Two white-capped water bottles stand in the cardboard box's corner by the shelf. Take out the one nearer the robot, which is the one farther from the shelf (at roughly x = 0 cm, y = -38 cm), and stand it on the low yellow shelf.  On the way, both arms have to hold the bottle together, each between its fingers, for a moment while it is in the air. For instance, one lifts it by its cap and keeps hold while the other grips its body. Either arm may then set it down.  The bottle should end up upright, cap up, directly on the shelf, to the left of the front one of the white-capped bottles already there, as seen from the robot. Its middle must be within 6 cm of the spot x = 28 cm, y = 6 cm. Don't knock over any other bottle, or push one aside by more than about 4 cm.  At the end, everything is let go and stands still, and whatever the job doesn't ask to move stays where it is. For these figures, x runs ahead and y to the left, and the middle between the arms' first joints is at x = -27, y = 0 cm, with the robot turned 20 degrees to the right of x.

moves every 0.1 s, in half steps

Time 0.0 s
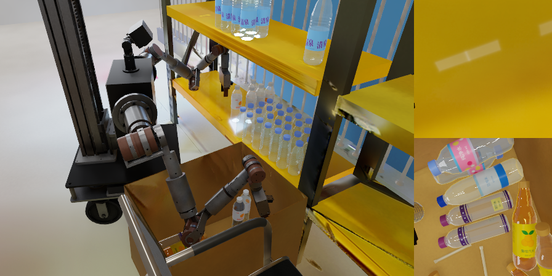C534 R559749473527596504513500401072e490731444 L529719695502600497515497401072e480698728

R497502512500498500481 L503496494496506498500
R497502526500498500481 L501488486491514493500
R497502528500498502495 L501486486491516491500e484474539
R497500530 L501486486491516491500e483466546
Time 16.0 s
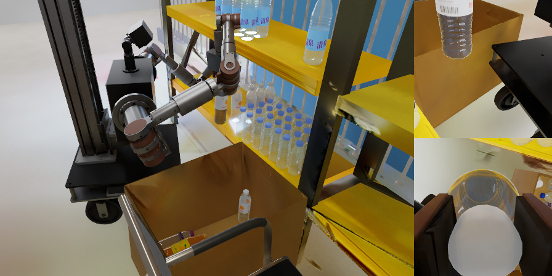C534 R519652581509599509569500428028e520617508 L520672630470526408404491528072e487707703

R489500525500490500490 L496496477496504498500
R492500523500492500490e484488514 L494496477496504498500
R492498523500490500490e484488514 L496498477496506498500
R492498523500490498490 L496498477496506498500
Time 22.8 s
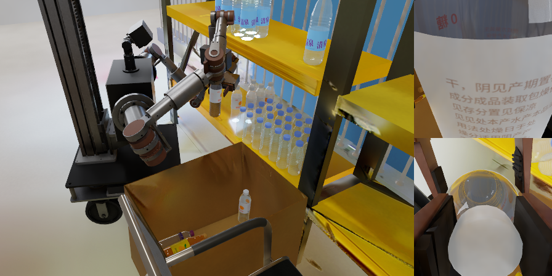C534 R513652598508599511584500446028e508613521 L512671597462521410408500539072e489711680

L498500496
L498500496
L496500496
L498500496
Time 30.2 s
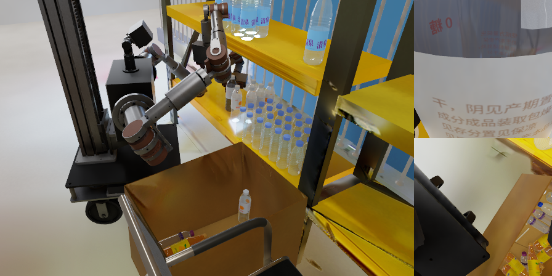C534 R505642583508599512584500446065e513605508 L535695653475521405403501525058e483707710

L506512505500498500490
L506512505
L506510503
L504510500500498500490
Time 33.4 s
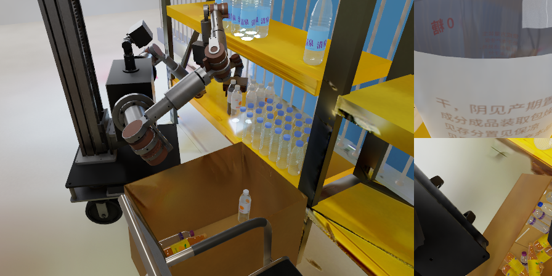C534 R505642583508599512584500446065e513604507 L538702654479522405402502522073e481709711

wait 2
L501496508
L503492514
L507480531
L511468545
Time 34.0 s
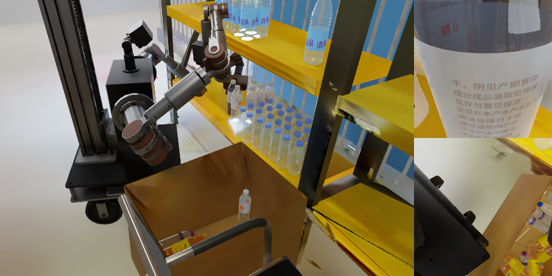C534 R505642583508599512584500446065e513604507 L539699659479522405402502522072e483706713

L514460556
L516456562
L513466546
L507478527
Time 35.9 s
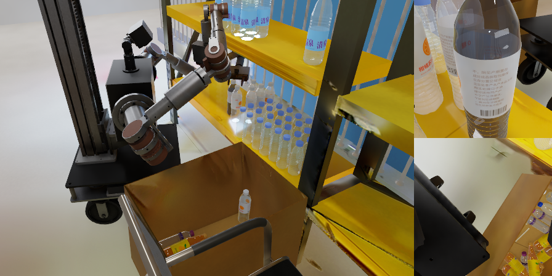C534 R505642583508599512584500446065e513604507 L542691671479522405402502522072e486696719

done
